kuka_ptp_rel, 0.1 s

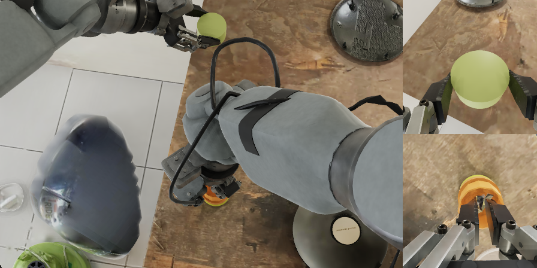R joints -123 -69 57 101 34 -2 -40, 418 -154 60, 0 0 -100, 69 72 0, 13. L joints -8 -77 51 -46 -52 20 36, 708 -114 107, 31 -70 -64, -92 -40 0, 55. Camera 202 -161 960, 33 4 -94, 13 -99 0

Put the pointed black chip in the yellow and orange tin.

R: PTP_REL {A1 1.67, A2 0.37, A3 0.17, A4 0.64, A5 0.55, A6 0.39, A7 -1.27}
R: GRIP(25.9)
L: GRIP(43.3)
